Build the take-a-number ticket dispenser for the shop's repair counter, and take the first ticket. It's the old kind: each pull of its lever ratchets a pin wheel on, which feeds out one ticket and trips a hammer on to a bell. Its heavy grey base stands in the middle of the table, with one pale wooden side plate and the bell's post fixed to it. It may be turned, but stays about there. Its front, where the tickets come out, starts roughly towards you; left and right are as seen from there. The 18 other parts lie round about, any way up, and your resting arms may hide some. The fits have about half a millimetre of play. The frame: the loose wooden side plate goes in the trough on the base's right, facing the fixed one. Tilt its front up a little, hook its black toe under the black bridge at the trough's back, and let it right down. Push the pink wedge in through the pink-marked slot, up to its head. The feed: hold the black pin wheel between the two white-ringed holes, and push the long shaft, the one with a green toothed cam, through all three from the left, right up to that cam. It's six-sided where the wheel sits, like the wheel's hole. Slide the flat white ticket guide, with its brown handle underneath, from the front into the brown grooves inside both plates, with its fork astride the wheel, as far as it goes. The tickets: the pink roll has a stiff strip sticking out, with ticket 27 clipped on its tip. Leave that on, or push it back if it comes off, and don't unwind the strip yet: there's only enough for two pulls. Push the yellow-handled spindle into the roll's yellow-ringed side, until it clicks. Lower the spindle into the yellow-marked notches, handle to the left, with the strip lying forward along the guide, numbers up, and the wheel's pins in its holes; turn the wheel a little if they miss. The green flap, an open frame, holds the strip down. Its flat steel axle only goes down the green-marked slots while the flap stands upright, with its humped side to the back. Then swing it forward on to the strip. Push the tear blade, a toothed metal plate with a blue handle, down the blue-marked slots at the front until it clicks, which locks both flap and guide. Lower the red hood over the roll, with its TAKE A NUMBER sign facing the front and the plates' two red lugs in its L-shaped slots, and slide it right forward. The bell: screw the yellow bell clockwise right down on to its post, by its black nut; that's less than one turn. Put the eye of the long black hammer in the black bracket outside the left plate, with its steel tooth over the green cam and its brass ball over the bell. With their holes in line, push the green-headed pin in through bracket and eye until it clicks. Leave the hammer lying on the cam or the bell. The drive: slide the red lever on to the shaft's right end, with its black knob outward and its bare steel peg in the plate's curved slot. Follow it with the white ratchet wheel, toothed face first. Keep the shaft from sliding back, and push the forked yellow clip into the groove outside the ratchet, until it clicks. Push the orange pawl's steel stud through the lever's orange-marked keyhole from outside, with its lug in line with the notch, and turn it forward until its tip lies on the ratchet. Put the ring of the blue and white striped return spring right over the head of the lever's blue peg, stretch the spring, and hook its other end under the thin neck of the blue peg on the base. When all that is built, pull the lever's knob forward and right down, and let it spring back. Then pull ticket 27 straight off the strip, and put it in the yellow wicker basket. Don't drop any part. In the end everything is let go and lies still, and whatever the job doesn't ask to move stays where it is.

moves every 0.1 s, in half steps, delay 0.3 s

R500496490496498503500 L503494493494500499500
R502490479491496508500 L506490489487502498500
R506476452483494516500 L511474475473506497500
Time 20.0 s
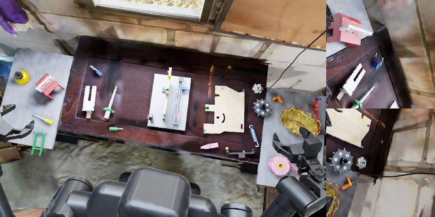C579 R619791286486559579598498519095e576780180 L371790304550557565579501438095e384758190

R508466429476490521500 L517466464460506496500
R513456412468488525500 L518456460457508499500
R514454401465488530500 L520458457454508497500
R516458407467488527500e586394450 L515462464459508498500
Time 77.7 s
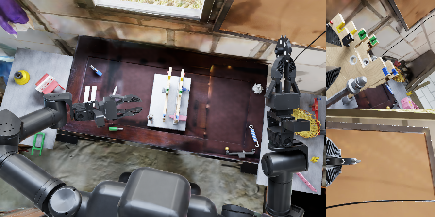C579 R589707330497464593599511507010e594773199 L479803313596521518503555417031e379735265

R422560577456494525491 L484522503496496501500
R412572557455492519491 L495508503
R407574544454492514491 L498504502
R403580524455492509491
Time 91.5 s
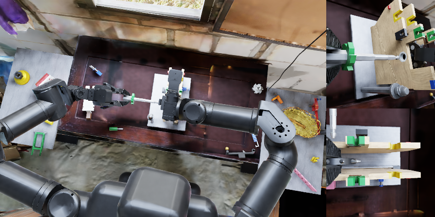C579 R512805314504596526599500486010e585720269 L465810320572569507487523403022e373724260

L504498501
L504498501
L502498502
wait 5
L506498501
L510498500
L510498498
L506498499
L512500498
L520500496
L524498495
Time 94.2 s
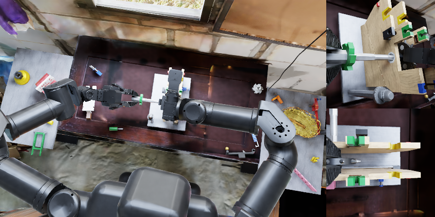C579 R512805314504596526599500486010e585720269 L474810320572569507487523403022e375725264

R500500500500500500509
hold
hold
hold
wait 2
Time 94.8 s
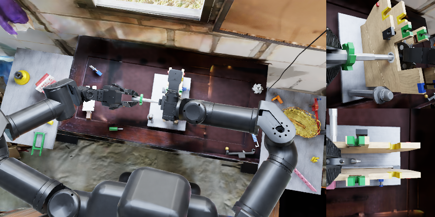C579 R512805314504596526599500486010e585720269 L474810319572569507487523403022e375725264

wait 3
L512500500
L524500497
L533500493
L529500494
L522500496
L518500496498502500490
L516500497
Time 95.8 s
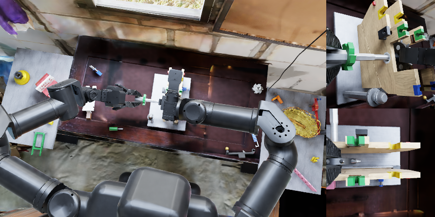C579 R512805314504596526599500486010e585720269 L478810319572569507488523403022e376725265

L514498497
L512500498
L514500497
L516500497
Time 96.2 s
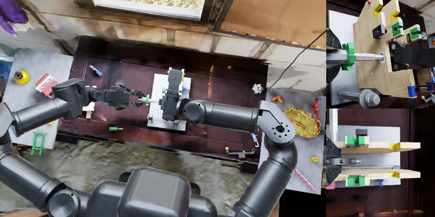C579 R512805314504596526599500486010e585720269 L481810319572569507487522403022e378725267

L512500498
L508500498
L504500499
hold
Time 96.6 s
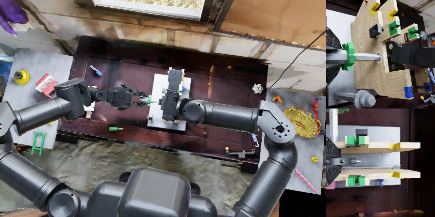C579 R512805314504596526599500486010e585720269 L483810318572569506487522403022e379726268

hold
L514500497
L524500495
L522498496
L518498496
L516500497
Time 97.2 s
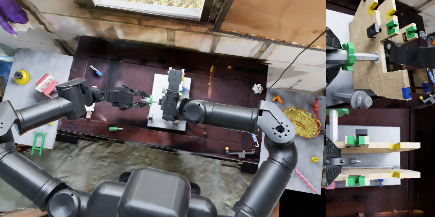C579 R512805314504596526599500486010e585720269 L485810318572569506487522403022e379726269

L516500497
L512500498
L510500498
L510500498
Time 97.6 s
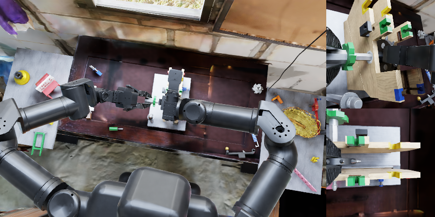C579 R512805314504596526599500486010e585720269 L488810318572569506487522403022e381726271

L512498498
L512498498
L510498498
L506498499
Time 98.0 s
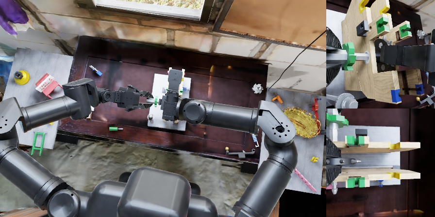C579 R512805314504596526599500486010e585720269 L490810317572569506487522403022e382726272

L504498499
hold
hold
hold
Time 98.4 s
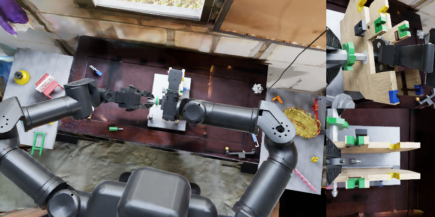C579 R512805315504596526599500486010e585720269 L490810317572569506487522403022e382726272

L514498497
L522498498
L522500496
L518498496498498500490
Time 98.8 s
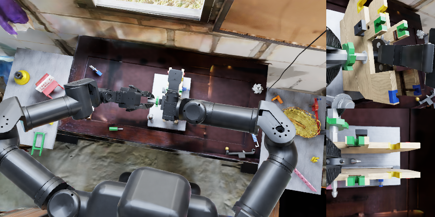C579 R512805315504596526599500486010e585720269 L491810317572569506487522403022e382726273

L514498497
L514498499
L516498499
L512496500
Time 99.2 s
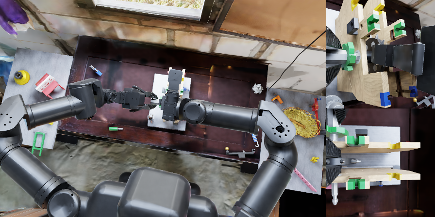C579 R512805314504596526599499486011e585720269 L494810317571570506488521403022e384727274

L510496500
L514496499
L516496499
L512498498
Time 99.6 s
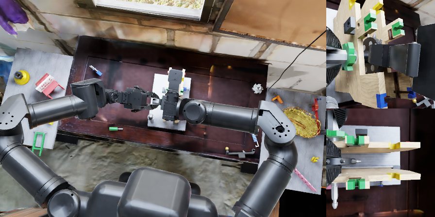C579 R512805314504596526599500486011e585720269 L496810316571570506488521403022e385727275

R496500499 L510498498
R496500499 L509496496
R496500499 L509496496
R496500499 L509498496
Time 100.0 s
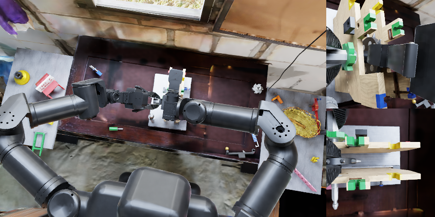C579 R512805315505596526599499485011e585720269 L496810317571570506488521403022e386727276

R496500499 L509498496
R496500499 L509498496
R496500499 L509496496
R496500499 L507496496
R496500499 L507498496
R496500499 L509498496
R496500499 L509498496
R496500499 L507496496
R496500499 L508496498508502498490
R496500499 L506498499514500499490
R493500497 L505498497508500500490
R493500497
R493500497 L500498498492500502490
R493500497 L502498498486500503490
R496500499 L502498500486500503490
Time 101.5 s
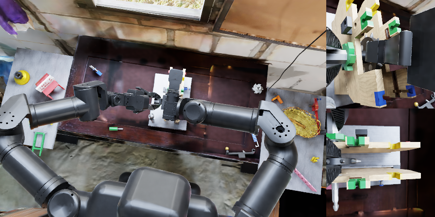C579 R512805315505596526599499485011e585720269 L497810317571570511488526404022e386727276

R496500499 L504498499486500501490
R496500499 L504498499492500500490
R495500497
R495500497 L504498499506502499490
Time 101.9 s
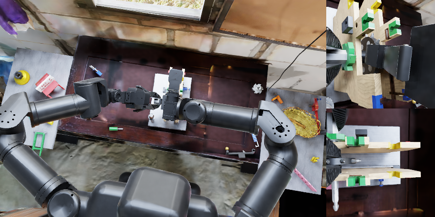C579 R512805315505596526599499485011e585720269 L497810316570572505488518402022e387727277

R495500497 L504498501512502500490
R495500497 L502498500510500498490
R495500497
R496500499
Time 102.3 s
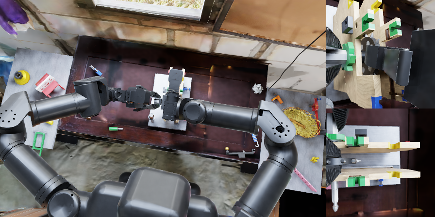C579 R512805315505596526599499485011e585720269 L498810317570572505488518402022e387727277

hold
hold
hold
hold
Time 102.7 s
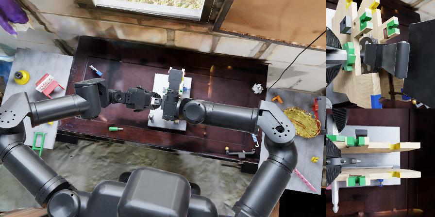C579 R512805315505596526599499485011e585720269 L498810316570571507488521403022e387727277

R498500498498500500514 L500500500500500500522
R498500498498500500514 L502500500500500500522
R500498500500500500511 L500500500500500500519
R507498505 L496506499498500502508
R509500504 L496506499
R509500504 L496506499
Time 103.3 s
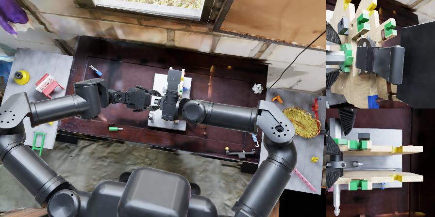C579 R511805314503597525599500486021e585720269 L498809317571570507488522403038e386727276

R509500504 L496506499
R509500504 L496506499
R509500504 L498506498
R507500503 L498504500
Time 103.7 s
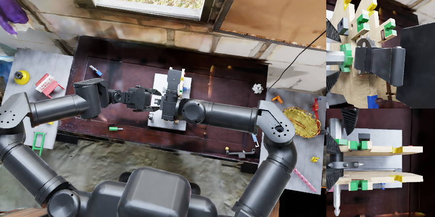C579 R510805314503597525599500486024e585720269 L498809317571570507488522403043e386727277

R507500503
R504500501
R504500501
hold
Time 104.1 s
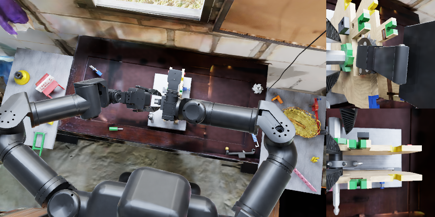C579 R511805314504597526599500486024e585720269 L498809317570571507488521403043e386727277

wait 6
R500490498 L491492498
R499480496 L485486497
R496462491 L473474499
R494450489 L467466499
R502432487501494506500 L447476499493486506500
R511422483502490510500e544452475 L430488496486472511500
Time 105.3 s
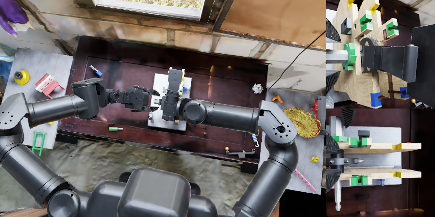C579 R512802313505597525599499486024e586718269 L496808316570571506488521403043e385726275

R535406470504482520500e584452440 L409510492474452522500
R548396453504472530500 L396526491467436527500
R557410429503470532500 L394534489463434530500
R553426408503468532500 L392536491464434532500
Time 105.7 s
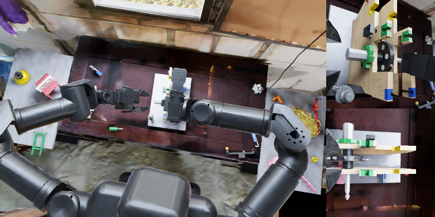C579 R514789310498597526599504491024e594712263 L483806315564576510502511401043e378722269

R543456393502470528500 L391536498464432532500
R536474395501474524500e563522377 L391536498464432532500
R523496401500478518500e542526397 L387540499464432532500
R517508415499484515500 L387542495464432532500
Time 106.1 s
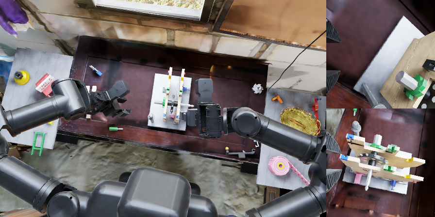C579 R526772291469592523595528515024e615708238 L459814312536593510554488417043e377720267

R510514431498488511500 L390542492463436530500
R507516445497490507500 L396542491465440528500
R505512462497492505500 L411536492470448524500
R503508475 L421534492474454524500
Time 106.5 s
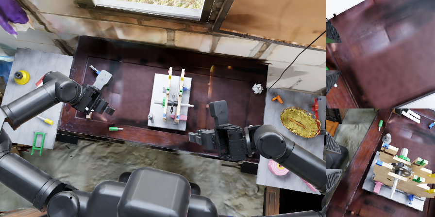C579 R530773276457588519589538526024e623711221 L439820310515599499586486450043e378720269

R500504490 L438526494479464519500
R499502494 L448522494482472514500
L464516495490480510500
L474512495493488507500
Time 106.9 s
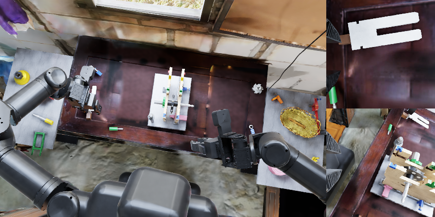C579 R531775269454587516587540529024e624712214 L422827309502598479599495489043e381722272

L489506494496496503500
L493504497
L497502496
L497502496
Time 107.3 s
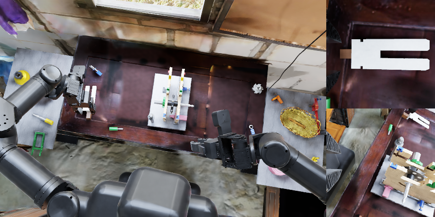C579 R531775269454587516587540529024e624712214 L417829308500597475600499499043e383723274

L497502496
L497502496
L497502496
L500502498
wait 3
L499514496
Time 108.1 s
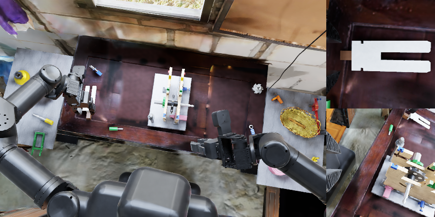C579 R531775269454587515587541529024e624712214 L417829308500597474600500499043e383723274

L498528492
L500536488
L500538488
L500536488
L500534490
L500528492
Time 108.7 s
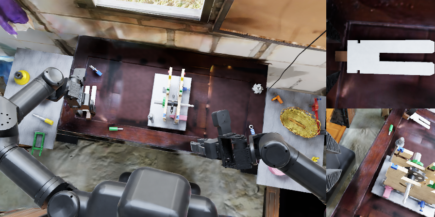C579 R531775269454587515587541529024e624712214 L416834306500597474600500499043e383725274

L501522494
L501514496
L502508498
L500504500
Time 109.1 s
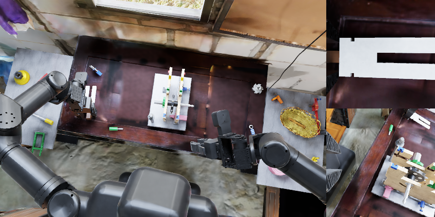C579 R531775269454587515587541529024e624712214 L416841305500597474600500499043e384727274

hold
hold
hold
L502502500500500500460
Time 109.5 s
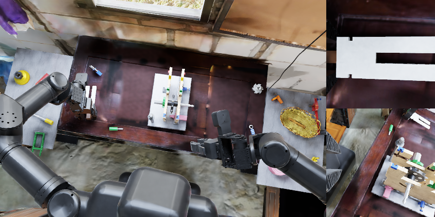C579 R531775269454587515587541529024e624712214 L416842304500597474600500499043e385728275

L502500500500500500460
L502500500500500500468
L500500500500500500484
L500500500500500500484
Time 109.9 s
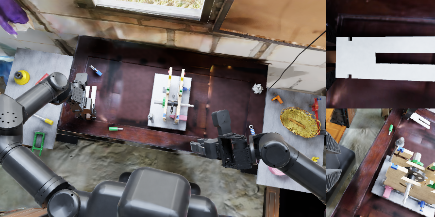C579 R531775269454587515587541529024e624712214 L416842304500597474600500499026e385728275

L500500500500500500484
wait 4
L500490500
L502480500
L500458502
L500442502
L513442483
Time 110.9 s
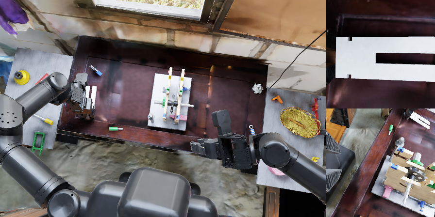C579 R531775269454587515587541529024e624712214 L416841304499596474600500499018e384727274

L526446460
L550460426506502499490
L569472410508504498490
L585476397507506496490
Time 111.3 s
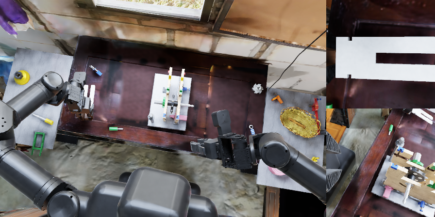C579 R531775269454587515587541529024e624712214 L418831301499596474600501499018e380724270

L588474402507506496490
L593474403505506497490
L595474407508506498490
L598474412508506498490
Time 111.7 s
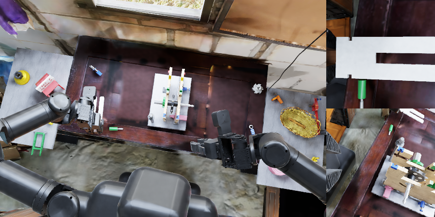C579 R531775269454587515587541529024e624712214 L431826284499598480600501498018e373722261

L602474412505508497490
L606474421508508498490
L609472423508508498490
L612470430505508497490
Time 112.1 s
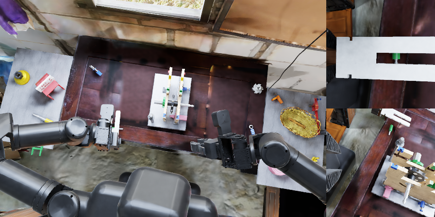C579 R531775269454587515587541529024e624712214 L450821268499599486600500495018e375725263

L614470438505506497490e643540601
L617472452508506498490e671530596
L614472460510508500490
L608474480510506498490
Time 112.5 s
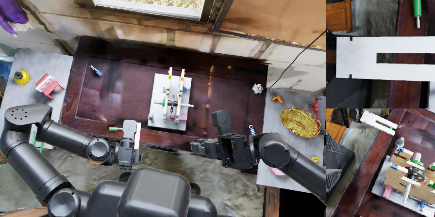C579 R531775269454587515587541529024e624712214 L472816255499600492600500492018e393733279

L600478488507506496490e635492530
L573484508506502499490e592468522
L552486526506502499490
L528492537
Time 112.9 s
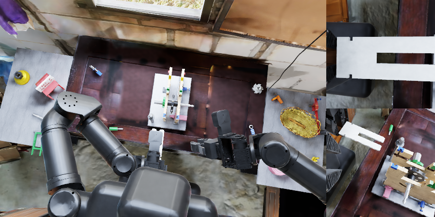C579 R531775269454587515587541529024e624712214 L494811248499600497599500488018e424738292

L517494541e498456511
L508496537e498452513
L504496532
L501498514
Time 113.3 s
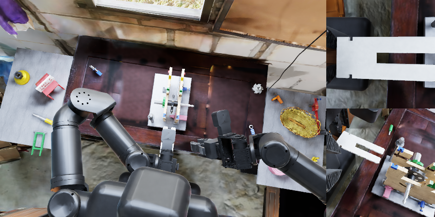C579 R531775269454587515587541529024e624712214 L503809251500600499599500486018e434734295

L500498508
L501498504
L501498504
L501498504
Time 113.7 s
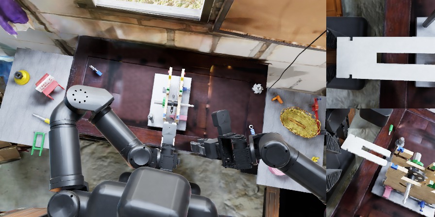C579 R531775269454587515587541529024e624712214 L503809255500600500599500486018e434729296

L501498504
L501498504
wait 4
L501500504
L500500510502500500490
L500500508
hold
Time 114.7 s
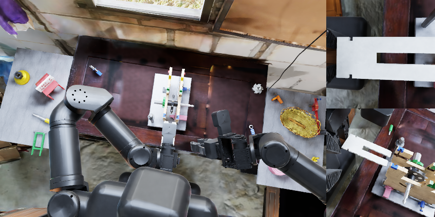C579 R531775269454587515587541529024e624712214 L503809256500600500599500487018e434728296

L502502508e498486502
L503502514e496482503
L502500518
L500500512
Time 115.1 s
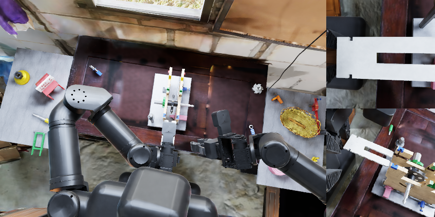C579 R531775269454587515587541529024e624712214 L504809257500600500599500487018e433728296

L500500512
L502500512
L502500508
L502500508
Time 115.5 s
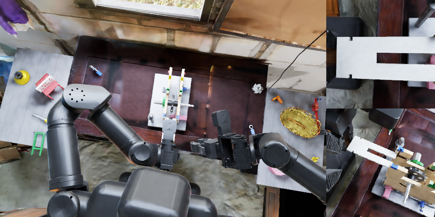C579 R531775269454587515587541529024e624712214 L504809260500600501599500486018e433725297

L502500508
L502500508
hold
hold
